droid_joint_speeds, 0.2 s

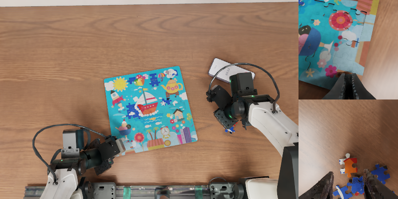R joints 6 88 41 -32 -4 -35, 264 -217 43, 18 7 -98, 63 -77 6, 36. L joints 2 55 4 -21 39 61, 138 157 20, 28 -60 -75, -90 -43 1, 0. Camera 27 30 890, 33 1 -95, 0 -100 -2

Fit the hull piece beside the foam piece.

[-0.08, 0.06, -0.03, 0.09, -0.03, -0.19, 0.61, 0.00, 0.00, 0.00, 0.00, 0.00, 0.00, 1.00]
